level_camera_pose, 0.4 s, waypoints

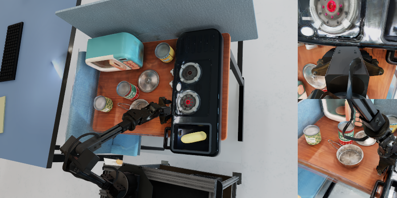R -350 868 181, 14 95 29, -8 30 -95, 40. Camera 892, -43 87 23, 89 45 0
R412717295514595529492530405040

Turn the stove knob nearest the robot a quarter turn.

R412716296512599508491509401042
